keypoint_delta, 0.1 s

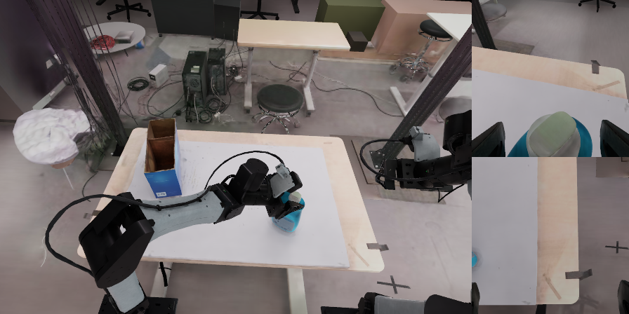R 419 493 349, 1 88 48, 100 1 -3, 98. L 182 607 365, 90 38 21, 23 0 -97, 67. Camera 796, 2 77 64, 100 -2 0

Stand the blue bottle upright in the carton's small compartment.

L504501500498500507499501498
